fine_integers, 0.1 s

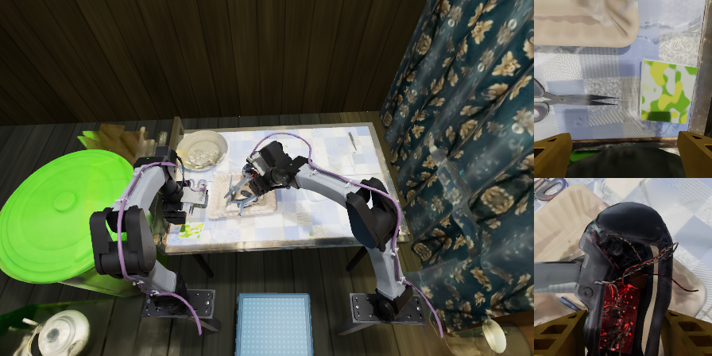R 385 79 88, 33 48 -81, 76 -65 -7, 50. L 276 320 94, 3 -11 -99, -100 -3 -3, 77. Camera -141 28 926, 54 3 -84, 3 -100 -1
38488,7917,8794,-24848,-11071,-7510,5017,27593,32019,9387,22053,-21511,1519,7679

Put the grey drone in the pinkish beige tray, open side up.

38842,11115,9296,-25126,-11057,-7742,793,30874,32932,11172,21956,-20864,1618,7756
